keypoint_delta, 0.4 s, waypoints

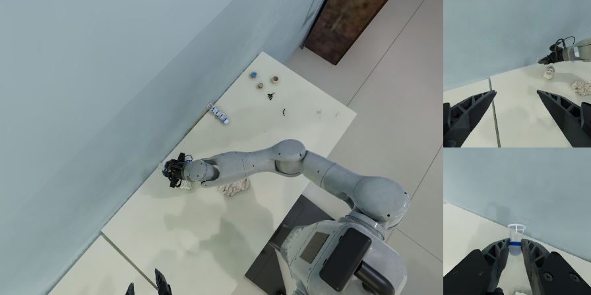R -246 980 169, -75 64 18, 26 2 97, 22. L -247 799 -221, -38 59 71, 88 -1 47, 79. Camera 1045, 0 96 26, 100 0 0

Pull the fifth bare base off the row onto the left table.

R455505403517514478498512449 L500500500504500502496500498
